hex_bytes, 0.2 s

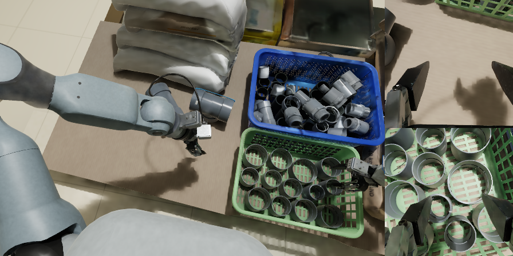R 485 835 147, -40 90 15, 38 1 92, 59. L 43 836 265, 46 89 2, 5 0 -100, 70. Camera 1026, 0 93 37, 100 0 0

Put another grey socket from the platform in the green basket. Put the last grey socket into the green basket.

8747D27BF6908B2AF142A6447947317B080787B003
